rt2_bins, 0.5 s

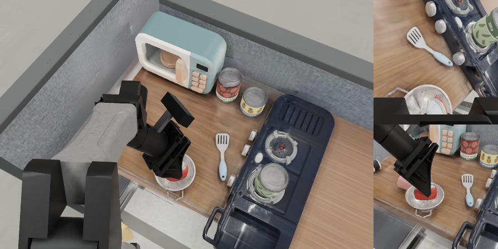R 234 18 57, 26 -60 -75, -49 -75 44, 26. Camera 64 -106 757, 37 20 -91, 48 -88 0

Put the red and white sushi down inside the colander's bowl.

0 125 127 116 127 128 129 253
